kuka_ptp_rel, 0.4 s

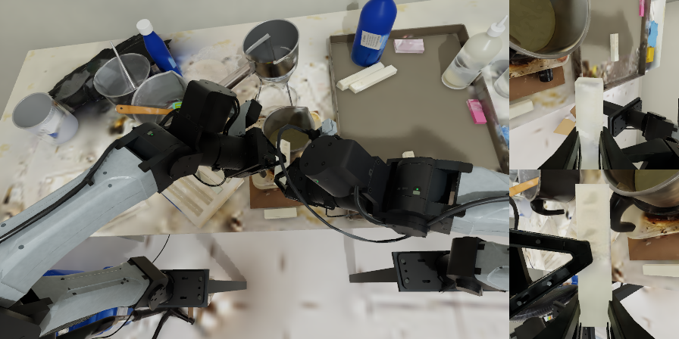R joints 67 71 50 -21 6 77, 173 8 234, 41 61 -68, -9 -71 -70, 22. L joints -38 78 58 -32 28 -48, 216 20 238, 11 -71 -70, -9 -71 70, 17. Camera -8 8 727, 39 10 -92, -5 -99 -14

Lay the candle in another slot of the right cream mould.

R: GRIP(41.7)
L: PTP_REL {A1 -0.02, A2 0.08, A3 0.39, A4 -0.75, A5 -0.37, A6 0.25}
L: GRIP(4.9)
